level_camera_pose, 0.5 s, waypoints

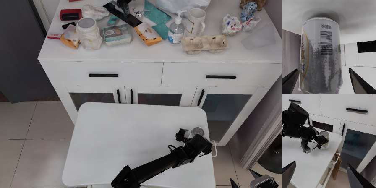R 384 866 239, -36 26 89, 93 0 38, 88. L 267 987 466, 40 56 73, -87 -2 49, 87. Camera 1076, 0 81 59, 100 0 0
R596716310464526589593500538088 L567747366540556573413498549087

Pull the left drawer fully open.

L557731354540553575411501546048
